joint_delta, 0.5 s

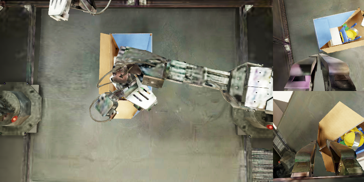R joints -13 30 -31 25 104 -56, 10 -11 186, -46 -16 -87, 59 68 -43, 21. L joints 50 5 -13 -29 83 62, 265 116 307, -12 -51 -85, -98 22 1, 0. Camera -11 -10 848, 10 1 -99, 1 -100 -1

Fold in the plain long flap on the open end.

R500500500500500500501 L502396714446390578500
